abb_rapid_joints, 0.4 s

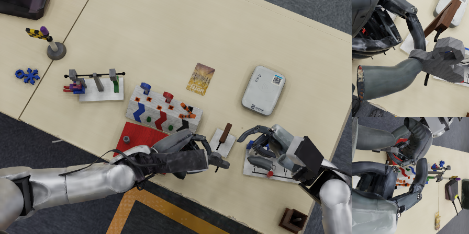R joints -49 -20 60 -68 -34 35 -16, 384 -43 275, -81 58 -11, 52 78 35, 33, tips -52 145 34, -14 184 84, -19 121 31, -40 123 35, -59 115 34. L joints -20 16 -58 -94 14 22 22, 362 26 152, -1 -90 -43, -98 -9 20, 9, tips 45 -121 80, 40 -140 115, 16 -111 61, -1 -116 67, -23 -112 66. Camera 140 -5 1228, 25 13 -96, 47 -88 0
T_ROB_R: MoveAbsJ [-49.4,-20.0,60.0,-68.1,-33.5,35.2,-16.3], vmax, fine, tool0;
T_ROB_R: g_MoveTo 33.3;
T_ROB_R: Set_thumb [-52.3,145.0,33.7];
T_ROB_R: Set_index [-14.4,183.5,84.0];
T_ROB_R: Set_middle [-19.3,120.6,30.7];
T_ROB_R: Set_ring [-39.8,123.4,35.3];
T_ROB_R: Set_little [-58.9,115.4,34.4];
T_ROB_L: MoveAbsJ [-20.3,15.9,-57.6,-93.7,14.0,22.1,22.5], vmax, fine, tool0;
T_ROB_L: g_MoveTo 8.6;
T_ROB_L: Set_thumb [44.9,-121.2,79.6];
T_ROB_L: Set_index [39.7,-140.0,115.3];
T_ROB_L: Set_middle [16.2,-110.9,60.9];
T_ROB_L: Set_ring [-1.3,-115.7,67.3];
T_ROB_L: Set_little [-22.6,-112.4,66.1];

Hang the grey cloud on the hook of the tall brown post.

T_ROB_R: g_MoveTo 36.3;
T_ROB_R: Set_thumb [-51.5,145.6,33.6];
T_ROB_R: Set_index [-14.3,183.3,84.0];
T_ROB_R: Set_ring [-39.8,123.4,35.2];
T_ROB_L: MoveAbsJ [-22.6,16.0,-60.7,-90.1,4.9,23.7,23.5], vmax, fine, tool0;
T_ROB_L: g_MoveTo 0.0;
T_ROB_L: Set_thumb [44.9,-121.2,79.9];
